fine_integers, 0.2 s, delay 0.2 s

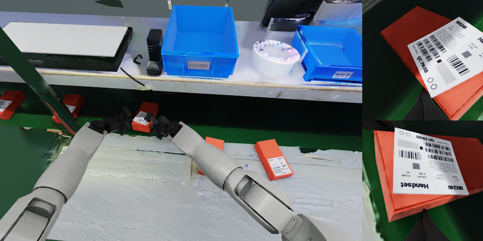R 678 205 35, 53 60 -60, 83 -51 22, 0. L 702 317 48, 62 -53 -58, -75 -63 -23, 0. Base. Head 0 55. Camera 160 61 826, 57 0 -82, -1 -100 0
67842,20535,3545,-21961,-13882,-12537,0,70195,31673,4849,23178,-12467,13282,0,0,0,0,-4,9551

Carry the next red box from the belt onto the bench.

67860,21539,4610,-21691,-13766,-12712,0,70210,31409,5070,23096,-12363,13399,0,-1,2,1,0,9578
